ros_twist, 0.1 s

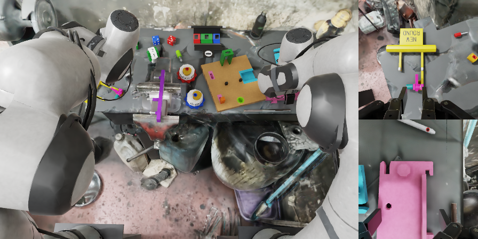R 581 -430 17, -1 -26 -97, -100 -4 2, 88. L 570 241 128, 13 31 -94, 93 -38 0, 27. Camera 72 -2 922, 39 0 -92, 2 -100 1

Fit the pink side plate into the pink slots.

right_twist: {linear: {x: 0.000, y: 0.000, z: 0.004}, angular: {x: 0.00, y: 0.00, z: 0.00}}
right_gripper: {position: 0.088}
left_twist: {linear: {x: 0.000, y: 0.000, z: 0.000}, angular: {x: 0.00, y: 0.00, z: 0.00}}
left_gripper: {position: 0.026}
